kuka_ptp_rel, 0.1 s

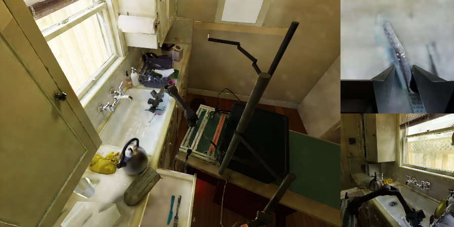R joints -25 155 95 -8 -13 -30, 487 -186 15, 43 5 -90, 12 -99 1, 32. Camera -196 826 1250, 29 -61 -73, -90 -43 0

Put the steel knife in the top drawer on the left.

PTP_REL {A1 -0.08, A2 0.28, A3 1.38, A4 -3.27, A5 -0.47, A6 -3.69}
GRIP(30.9)
